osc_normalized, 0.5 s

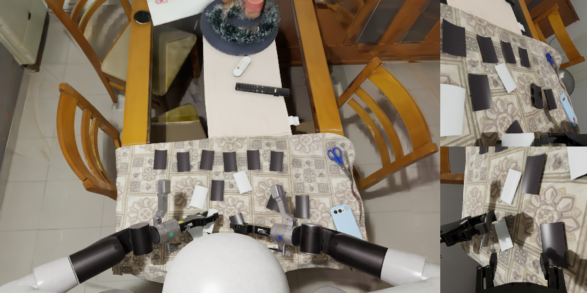R 267 -67 95, 26 74 -63, 14 -67 -73, 63. L 301 37 95, 38 -76 -53, -24 -64 73, 48. Camera 75 1 1243, 38 0 -92, 0 -100 0

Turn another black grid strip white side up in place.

[-0.007, -0.030, -0.079, -0.569, -0.083, 0.115, -0.84, 0.002, 0.102, -0.075, 0.558, -0.149, -0.142, -0.23]
